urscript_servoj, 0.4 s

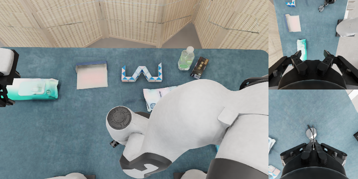R joints 11 8 38 -163 -19 169 158, 208 44 41, 0 2 -100, -71 71 1, 2. L joints 7 -38 13 -150 9 112 59, 324 382 323, 1 0 -100, -100 0 -1, 85. Camera 67 0 903, 39 -1 -92, -3 -100 0
servoj([0.2006, 0.1327, 0.6576, -2.8382, -0.3319, 2.9439, 2.7519]) # right
rq_move(250) # right
servoj([0.1291, -0.6700, 0.2244, -2.6095, 0.1521, 1.9564, 1.0343]) # left
rq_move(0) # left

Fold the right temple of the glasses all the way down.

servoj([0.1858, 0.1072, 0.6809, -2.8519, -0.2957, 2.9353, 2.7160]) # right
rq_move(127) # right
